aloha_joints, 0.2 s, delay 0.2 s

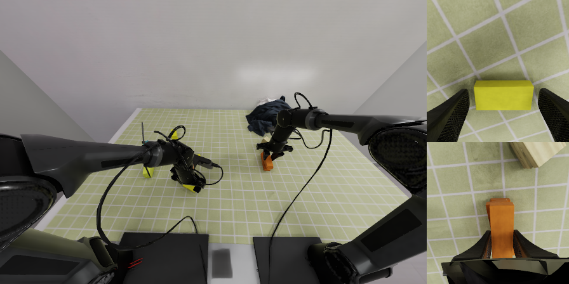R joints 10 108 -72 -2 58 17, 346 -239 46, 0 0 -100, -11 -99 1, 28. L joints -36 99 -51 -3 45 -10, 227 118 17, 0 0 -100, -45 -89 0, 74. Camera 16 28 504, 68 -1 -73, -1 -100 1
[-0.624, 1.728, -0.897, -0.050, 0.785, -0.169, 0.75, 0.175, 1.879, -1.263, -0.028, 1.019, 0.289, 0.28]

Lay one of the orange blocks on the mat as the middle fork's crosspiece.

[-0.523, 1.687, -0.979, -0.056, 0.911, 0.022, 0.76, 0.284, 1.848, -1.301, -0.022, 1.086, 0.384, 0.00]
